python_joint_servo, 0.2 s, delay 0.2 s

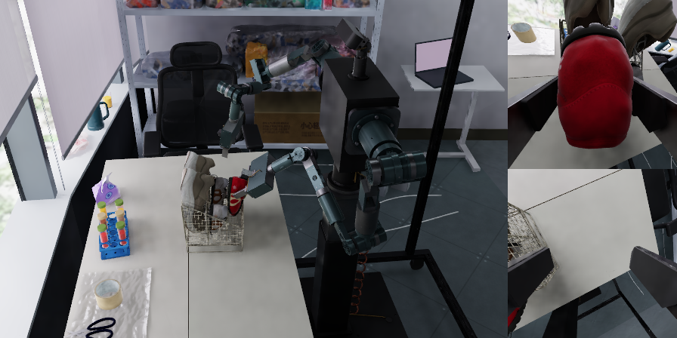R joints -44 54 40 -111 45 116 75, 408 -341 237, 13 -23 -97, -42 -90 15, 80. L joints -83 -105 166 -112 47 86 -53, 394 -7 274, 71 -29 -64, -20 -96 20, 67. Camera 500 1497 1386, -9 -82 -56, -99 11 0
right.servo_j([-0.768, 0.949, 0.703, -1.939, 0.779, 2.033, 1.306])
right.gripper.move(0.080)
left.servo_j([-1.448, -1.832, 2.893, -1.949, 0.818, 1.494, -0.921])
left.gripper.move(0.067)

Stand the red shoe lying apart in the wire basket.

right.servo_j([-0.750, 0.942, 0.680, -1.935, 0.795, 2.020, 1.320])
left.servo_j([-1.414, -1.835, 2.893, -1.933, 0.876, 1.431, -0.895])
left.gripper.move(0.027)
